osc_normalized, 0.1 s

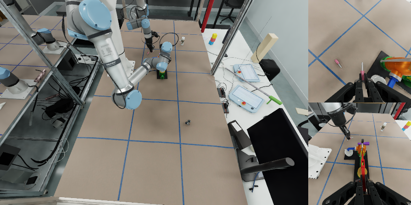R 443 -108 201, -3 52 -86, 100 6 1, 12. L 310 183 120, 17 6 -98, 66 -75 6, 11. Camera 402 -1118 1009, -2 56 -83, 100 6 1

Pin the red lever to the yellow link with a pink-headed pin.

[0.000, 0.000, 0.000, 0.000, 0.000, 0.000, 1.00, -0.003, -0.007, 0.007, -0.005, -0.001, -0.014, 1.00]
